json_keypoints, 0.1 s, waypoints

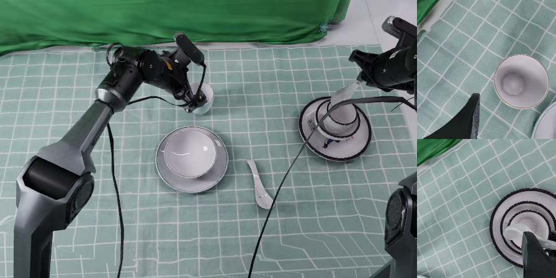R 448 -366 227, 44 4 -90, -41 -88 -24, 16. L 487 13 136, 34 -41 -85, -81 -58 -5, 98. Camera -12 -10 885, 43 -3 -90, -1 -100 2
{"right": {"points": [395.1, -370.4, 335.1, 455.0, -350.3, 231.5, 440.2, -381.9, 223.0]}, "left": {"points": [446.3, 62.6, 237.4, 439.5, -20.8, 133.1, 535.2, 47.3, 138.7]}}

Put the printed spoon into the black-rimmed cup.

{"right": {"points": [392.1, -378.3, 336.7, 449.6, -369.4, 231.2, 441.5, -387.2, 227.2]}, "left": {"points": [449.0, 70.8, 234.4, 435.2, -12.7, 130.8, 532.6, 54.1, 131.4]}}
